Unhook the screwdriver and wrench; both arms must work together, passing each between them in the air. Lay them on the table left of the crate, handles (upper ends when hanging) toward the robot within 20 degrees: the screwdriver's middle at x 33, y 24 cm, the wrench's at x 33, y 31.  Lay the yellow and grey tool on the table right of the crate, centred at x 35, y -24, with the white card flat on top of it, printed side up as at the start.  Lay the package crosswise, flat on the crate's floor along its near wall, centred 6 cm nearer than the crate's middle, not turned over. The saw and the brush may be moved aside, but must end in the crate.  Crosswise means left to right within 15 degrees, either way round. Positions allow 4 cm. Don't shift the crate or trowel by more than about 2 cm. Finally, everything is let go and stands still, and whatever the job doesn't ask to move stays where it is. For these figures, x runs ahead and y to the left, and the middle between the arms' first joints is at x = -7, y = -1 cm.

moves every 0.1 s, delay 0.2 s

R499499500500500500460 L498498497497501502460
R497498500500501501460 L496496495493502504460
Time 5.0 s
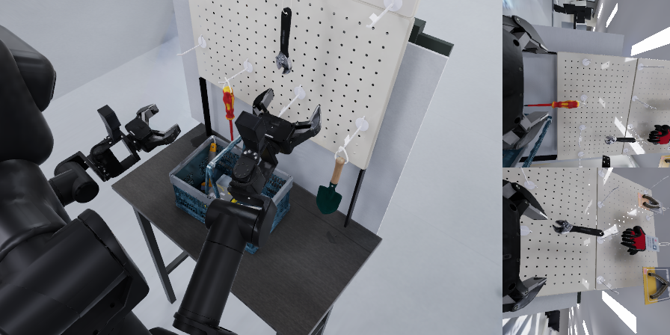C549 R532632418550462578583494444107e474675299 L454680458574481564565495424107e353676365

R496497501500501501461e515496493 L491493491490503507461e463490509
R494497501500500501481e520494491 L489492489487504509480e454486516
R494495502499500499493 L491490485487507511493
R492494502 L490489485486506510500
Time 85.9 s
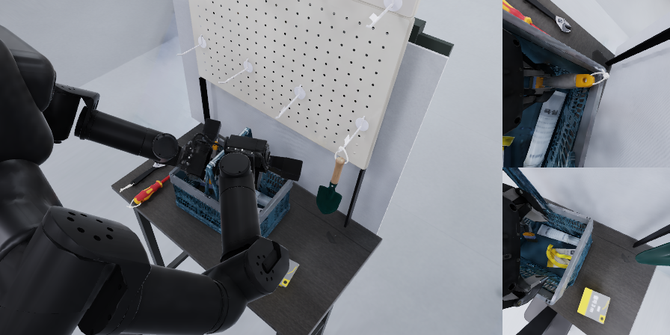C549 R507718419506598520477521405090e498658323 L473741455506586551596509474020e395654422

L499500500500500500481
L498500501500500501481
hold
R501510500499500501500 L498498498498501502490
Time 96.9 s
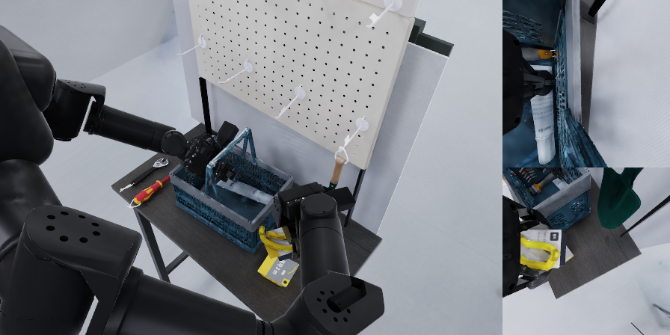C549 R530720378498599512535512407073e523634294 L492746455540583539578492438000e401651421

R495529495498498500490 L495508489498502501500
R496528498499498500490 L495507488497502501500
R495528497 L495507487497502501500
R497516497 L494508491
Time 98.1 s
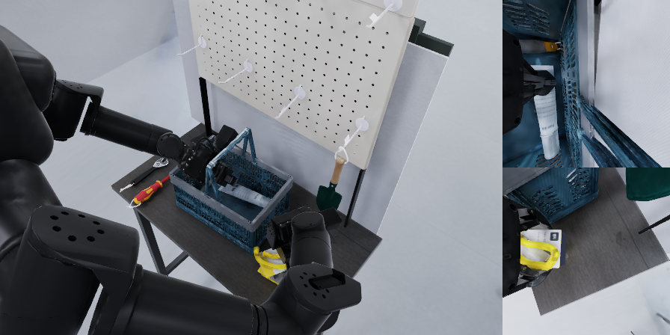C549 R527739377497599510539510409073e519641302 L492746450543583535575488435000e399652422

R499510497 L495507489497501501500
R499508498 L495507490
R499505498 L495507492
R499503498 L495507492
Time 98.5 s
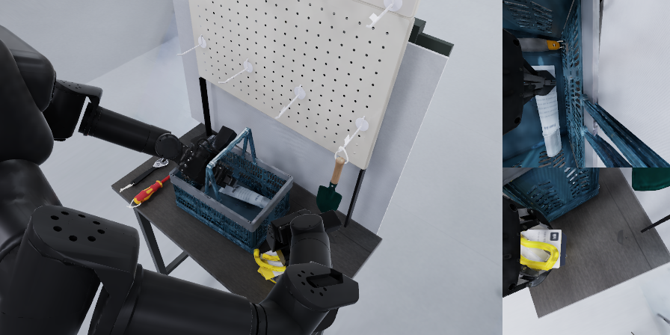C549 R527742377497599510539510409073e518642303 L492746449544583533575486435000e398652422

R499502497 L495507493
R499502498 L495507493
R499502498 L496507493
R499502498 L496506493
R500501498 L495506493
L495506493
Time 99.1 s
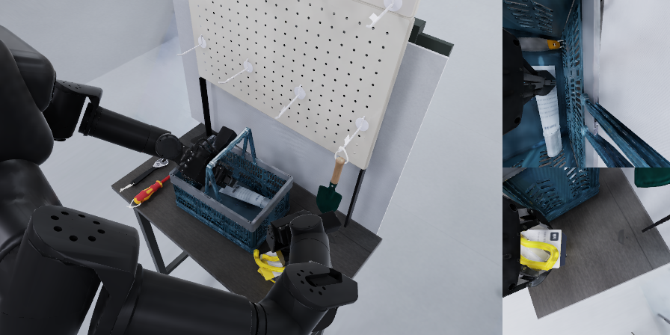C549 R527742377497600510539510409073e518642303 L492746448544583533575486435000e398652422

L495507493
L495507494
L495506494
L495506494
L495506494
R500500500500499500516 L495501495499501501500
R500499500500499500516 L495495496
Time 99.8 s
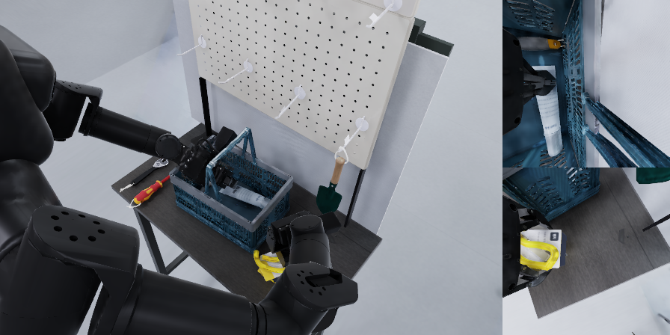C549 R527742377497600510539510409073e518642303 L492747448544583533575486435000e398652423

R500495500500500500514 L498492503
R500492500 L503491510500501499500
R500488501 L507493514
R500486502 L507497517
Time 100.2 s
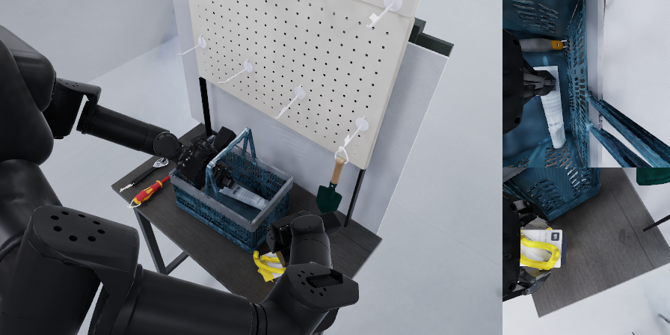C549 R527741376497600509539510409087e519641302 L492745448545584531573485434000e398651424

R501485501 L508500513
R500484501 L508501509501500499500
R500484501 L503504504
R500484502 L500506501
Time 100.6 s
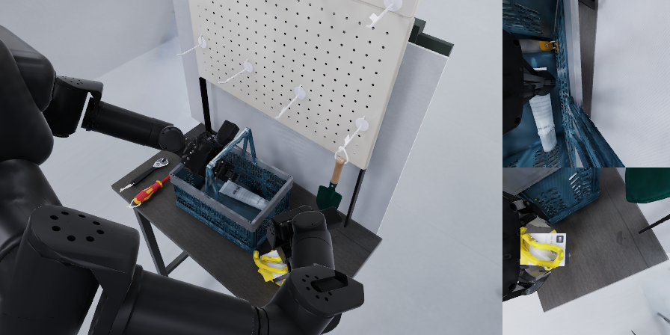C549 R527736376497600509539510409087e520640300 L494745452546583531573485434000e400650423

R500484502501501500500 L500507499
R500484502 L499508499
R499482501500502500500 L499507499
R499480502500503500500 L498508498
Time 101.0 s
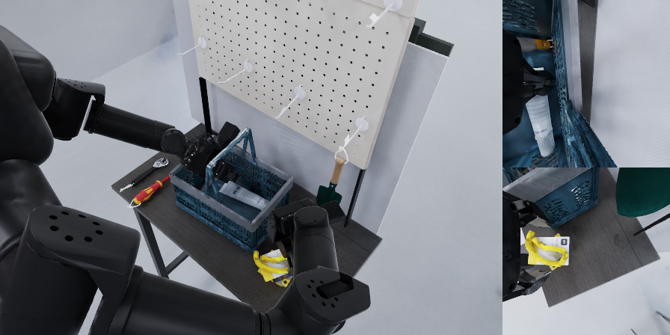C549 R527729377497599510538510408087e521637297 L494747453546583532573485434000e402651421

R499477503501504500500 L497505495497500502500
R498476503501504500500 L494503491494500503500
R498475503501504500500 L493500491493500503500
R498475504500504500500 L492500493493500504500
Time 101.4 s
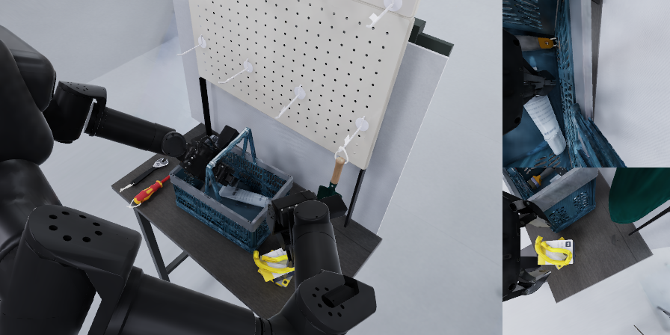C549 R526720377497599510532511406087e522635294 L493750450544586527573483434000e403651421

R497476505500505499500 L492500493493501504500
R496476508501505500500e500500496 L493499493493501503500
R493480512501505500500e499503501 L492499493493500503500
R491485516501506500500 L492499493493500503500
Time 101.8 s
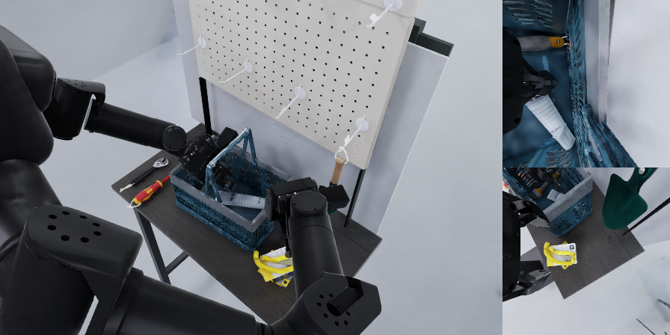C549 R525711379498599510526510404087e523633292 L490750446540590518574481435000e402650422

R486492520501505501500 L492499492493500503500
R488496521500505501500 L492499493493500503500
R488499521500504500500 L492499495494500503500
R489500522501504500500 L493498495494500503500
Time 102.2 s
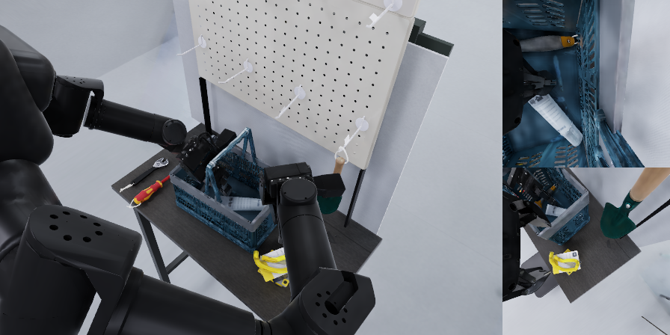C549 R521707386498599511517511402087e522635296 L486751442535593508574478437000e402649423

R489501522500504500500 L495498495496500502500
R490502522500504500500e498501522 L496498496497500502500
R490502522500504500500e498499522 L497496499
R491502521500504500500 L499494505
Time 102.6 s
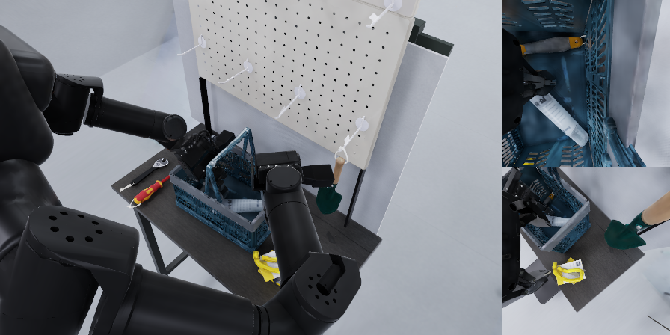C549 R517708395499599512511512401087e520638304 L484751439532595502575476438000e402648424

R489502521500504500500 L497484511502499500500
R489503521500504500500 L495476514503499501500
R490503519 L492469512501499502500
R492502515500502500500 L489465508500499503500
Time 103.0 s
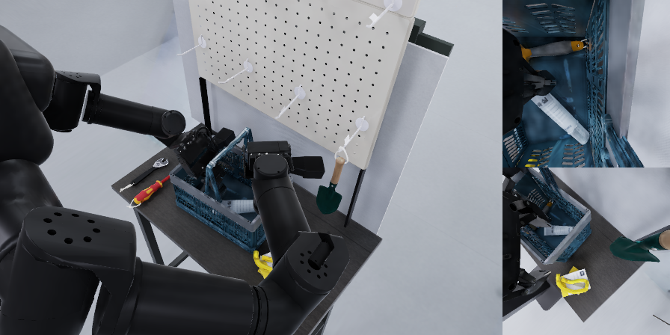C549 R512709405499599512504512401087e518639312 L482744442530595504576479438000e398646427

R494501513500503500500e498496516 L489464506499499503500e478494514
R494501512500503500500e498494515 L488464505e478495512
R496501512 L488464503497500500500
R495502511500501500500 L486465503497500501500
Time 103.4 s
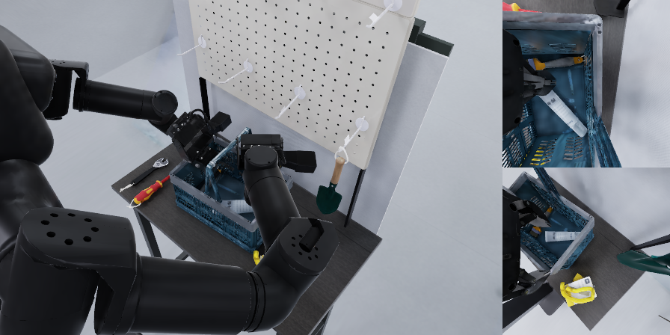C549 R510709410499599512500512401087e516639318 L477731443526597503577481439000e390643433

R496501507 L492476506
R497500506500501500500 L493477504498500499500
R497501506 L490475501497501500500
R497501506500501500500e500494509 L490473505498500499500
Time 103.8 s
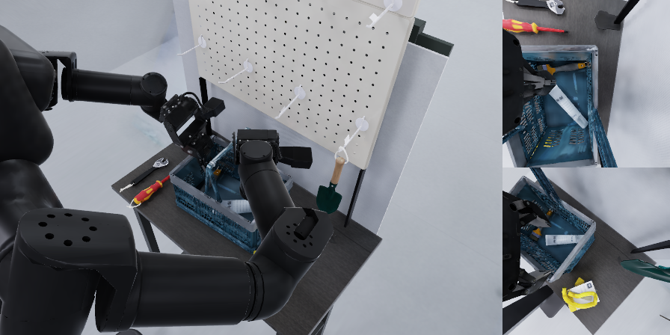C549 R509709413499599512499512401087e516639321 L473722443525597499577480440000e384640436

R498501505e501492508 L493478504498500499500
R500499504 L493483503
R498500503500501499500 L495486503499500500500
R498501503 L496488502
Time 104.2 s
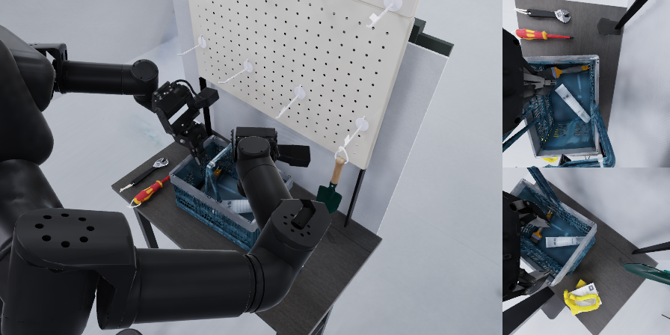C549 R508710415499599512498512401087e515637324 L470714444525597496577478440000e380638439

R498501503 L497489503499500499500
R498501502 L498490502
L497491503
R499500502 L497491502
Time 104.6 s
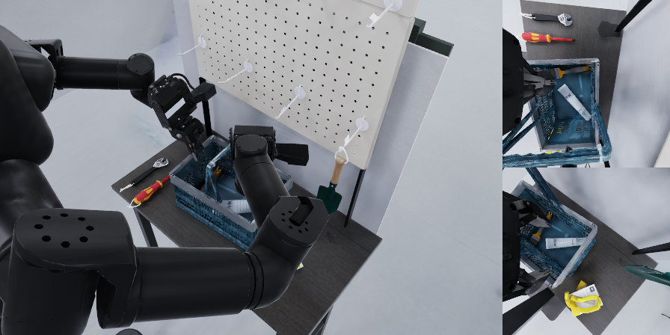C549 R507710416500599512496512401087e515637325 L469710444526596495577476441000e377636440

R499501502e501495505 L497491502499501500500
L499494502
L500496503e499503499
L500498502e499504498
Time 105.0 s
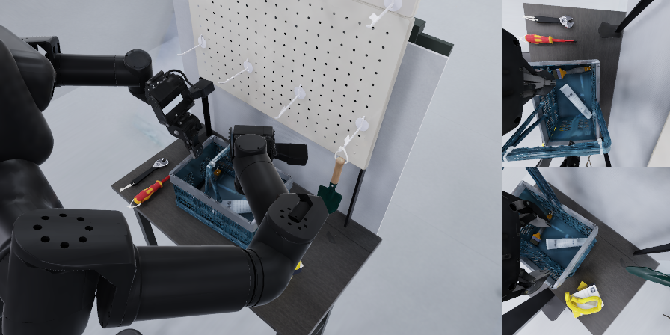C549 R507710416500599512496512401087e515637326 L468708444526596494576476440000e377636440

hold
hold
hold
hold
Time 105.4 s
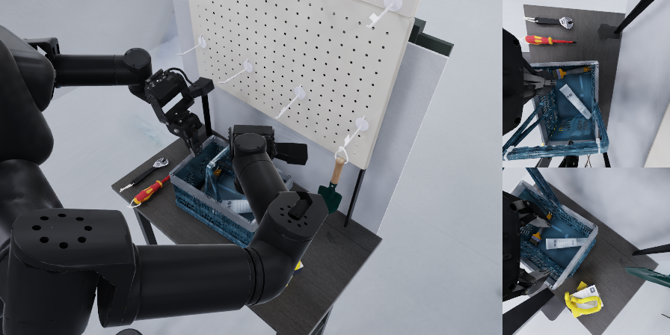C549 R507710416500599512497512401087e515636326 L468707444526596494576476440000e377636440

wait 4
R500499500500500500465
R500498500500500500465
R501509505502500499474
R501521509504500498492
R501532510504500498500
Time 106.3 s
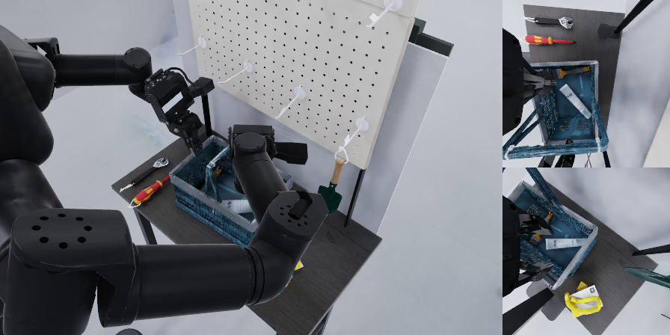C549 R507710418501599514497514401054e514637327 L468707444526596494576476440000e377636440

R501536510504499498500
R501524506
R501525505503500498500
R502530511505500497500
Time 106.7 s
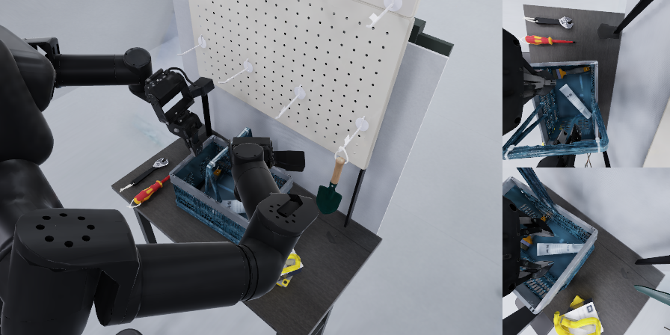C549 R508723423504598521498522402053e509641330 L468707444526596494576476440000e377636440

R499526504
R501525503503500498500
R504529506505500497500
R499524500
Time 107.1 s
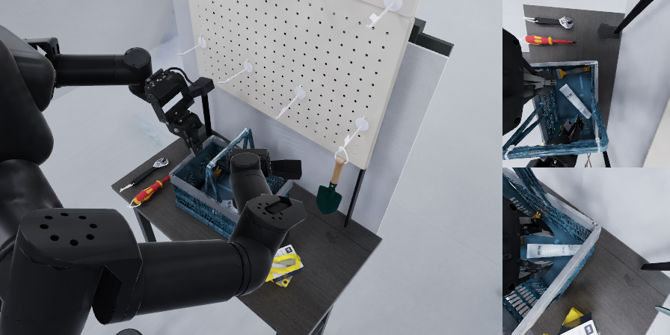C549 R509731426508596528499528404053e505644333 L468707444526596494576476440000e377636440

R500520500501499499500
R502520502503499499500
R500522499e486512503
R500513498
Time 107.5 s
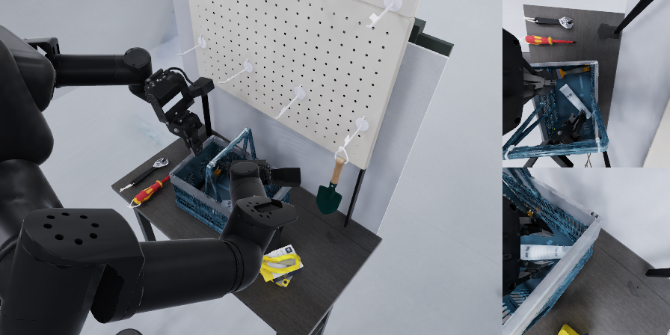C549 R509740428509594532501532405053e501647335 L468707444526596494576476440000e377636440

R499510500501501501500
R501510502
R501511501
R500507500
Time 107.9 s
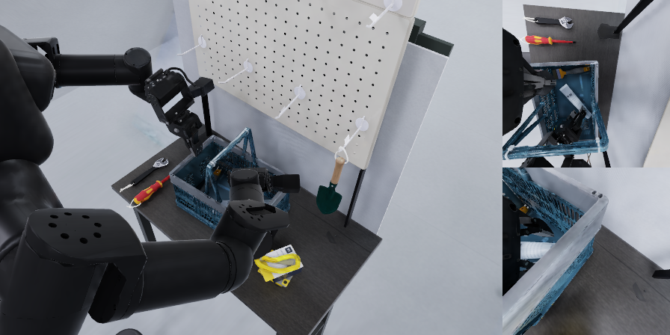C549 R510745428509594533501533406053e497650336 L468707444526596494576476440000e377636440

R500507499
R500508501
R500509501
R500508501
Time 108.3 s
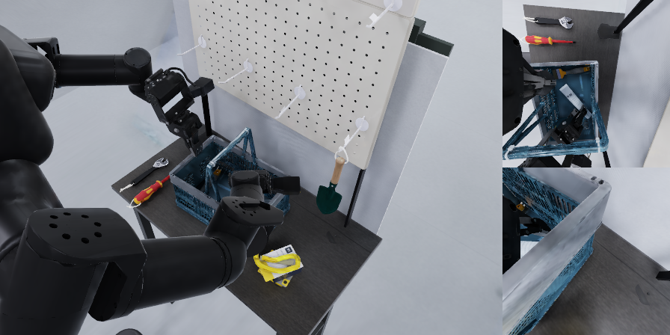C549 R510747429509594533501533406053e494650339 L468707444526596494576476440000e377636440

R501505500
R500503499
hold
hold
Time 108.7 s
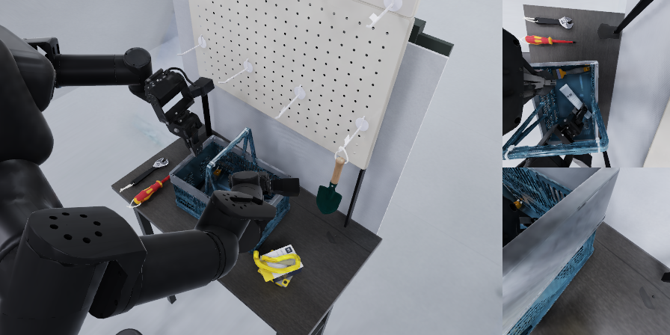C549 R510749429509594532501532405053e491650342 L468707444526596494576476440000e377636440

hold
R499502500
R500503500
R500502500
hold
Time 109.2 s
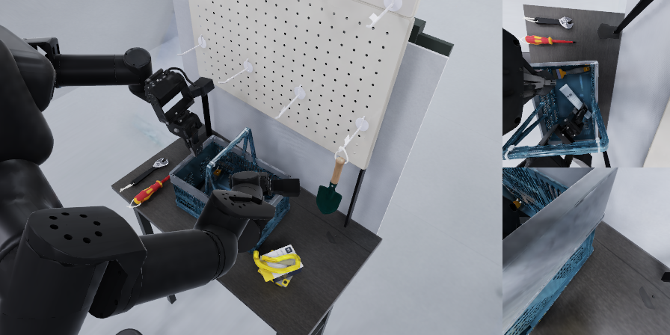C549 R510750430509594532501532405053e490650342 L468707444526596494576476440000e377636440

hold
hold
R500500500500500500460
R500500500500500499460
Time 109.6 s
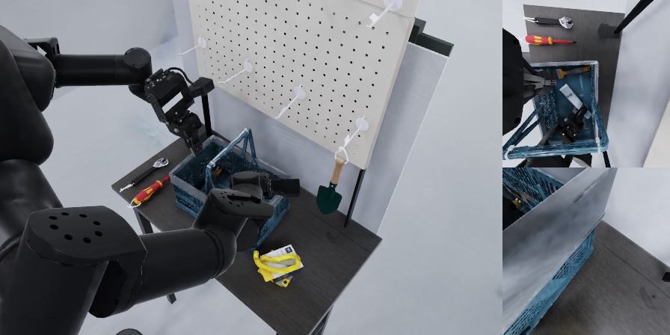C549 R510750429509594532501532405053e490650342 L468707444526596494576476440000e377636440

R500500500500500499460
R499501500500500500463
R500501499500500500463
R501500499500500500463
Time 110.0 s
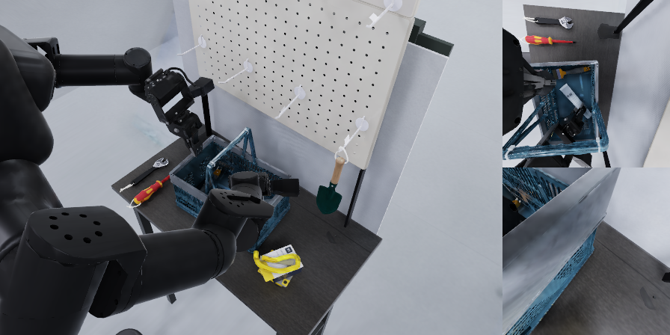C549 R510750430510594532501533405037e490650342 L468707444526596494576476440000e377636440

hold
hold
hold
hold
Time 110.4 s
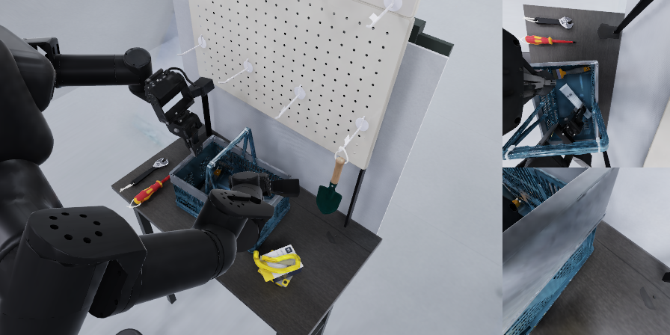C549 R510750429510594533501533405037e490650342 L468707444526596494576476440000e377636440

R498497500499503501490
R496494499497505503490
R493493500497506504490
R494493500498507504490
R493494497497510506490
R492496493495513507490
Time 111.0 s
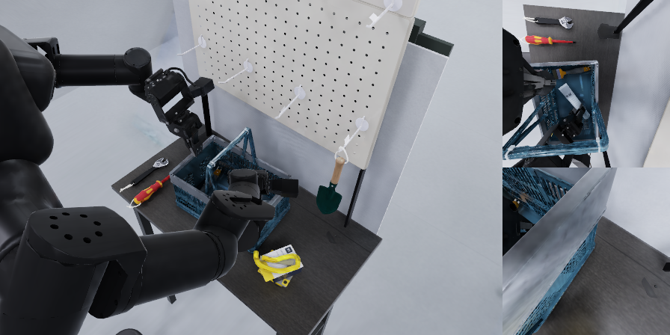C549 R508748428508596526489527404037e491651341 L468707444526596494576476440000e377636440

R490496493494514508490
R489496493494515509490
R488496493494515508490
R488497491494515508490
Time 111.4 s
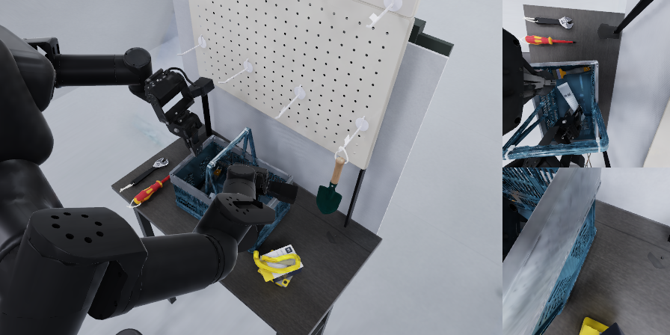C549 R505747423501599515466515407037e490651341 L468707444526596494576476440000e377636440

R487500490495514508490
R489501491496512507490
R490500493497508506490
R492499496497507505490
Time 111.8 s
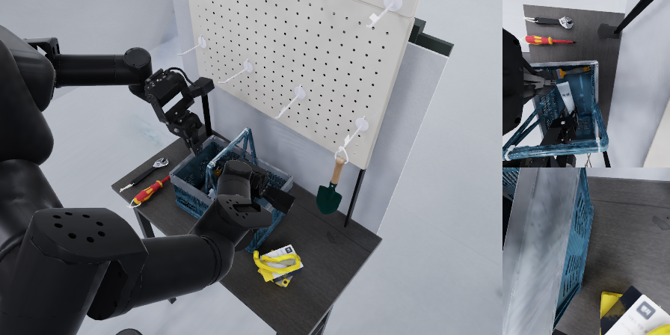C549 R501747419494599508448504414037e489652341 L468707444526596494576476440000e377636440

R494500496497507504490
R494500496498506503490
R496500497499504502490
R496503498
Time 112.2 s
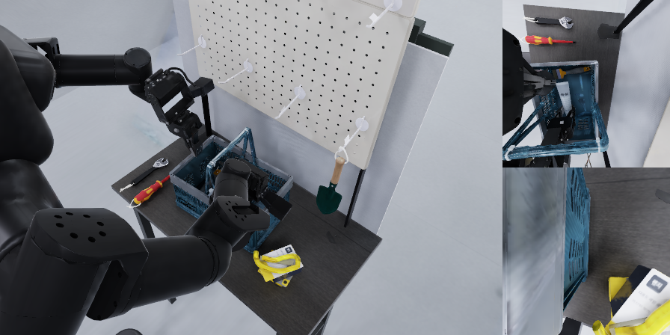C549 R500747417490599505441498419037e488652341 L468707444526596494576476440000e377636440

R497505498499501501490
R496506497499502501490
R498504499e494504500
Re495504499
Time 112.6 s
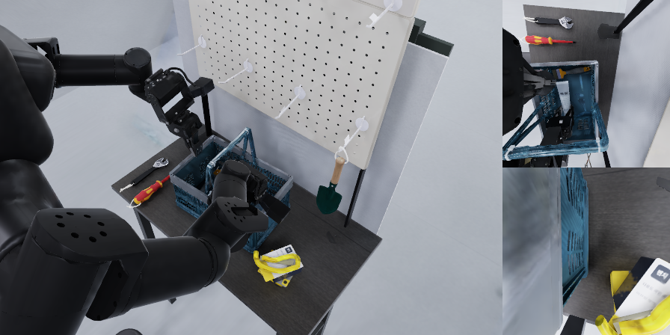C549 R498749415489599504440496420037e487653341 L468707444526596494576476440000e377636440

R497500501
R498499501
R499499501
hold
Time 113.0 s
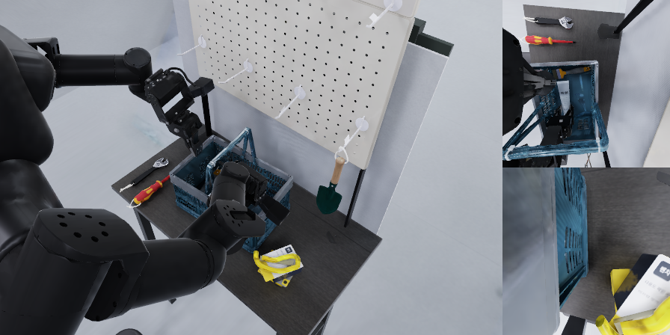C549 R498750415489599504439496421037e486654341 L468707444526596494576476440000e377636440

hold
R499499501500500501514
R500498501500500501508
R503487502500500500507
R505477503
R507468504
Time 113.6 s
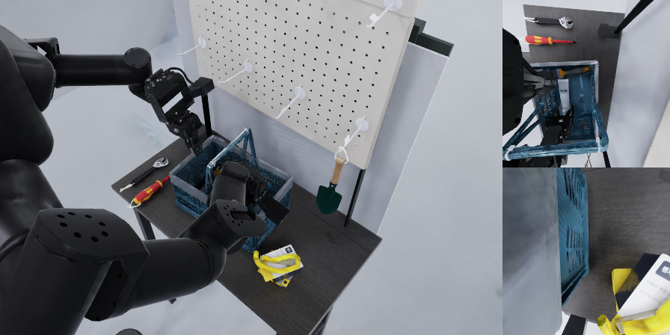C549 R498748415487599504439495421044e488654340 L468707444526596494576476440000e377636440

R506464504
R509455503
R510447502
R512444501
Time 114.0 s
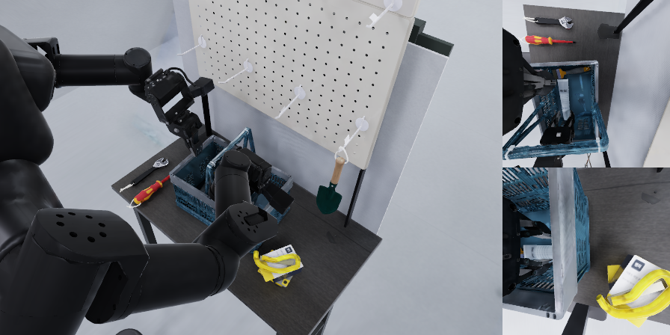C549 R501733416487599503439495421044e495651336 L468707444526596494576476440000e377636440

R511444501
R514454490501493498500
R517464480502487497500
R517482470501484497500e532482467
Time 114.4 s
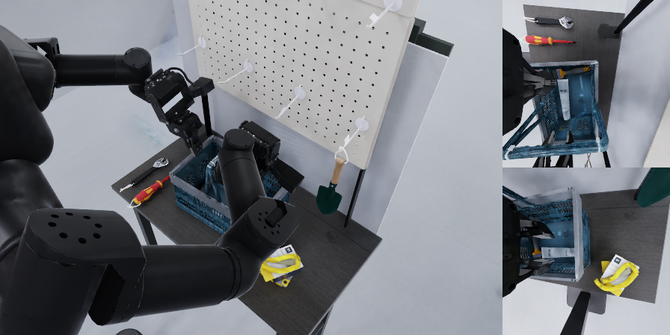C549 R506710413488599504444497417044e507645329 L468707444526596494576476440000e377636440

R515494468500483496500e528482467
R510499479499489496500
R508500479500489498500
R510499472500484498500
